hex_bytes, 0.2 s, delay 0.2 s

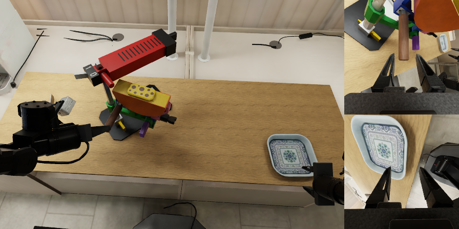R 399 679 201, -1 88 47, 0 47 -88, 48. L -195 570 309, 62 57 53, 76 -59 -26, 38. Camera 774, 0 85 53, 100 0 0

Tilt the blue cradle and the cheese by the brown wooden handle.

80080080080080080075F8027FE84A800800800958
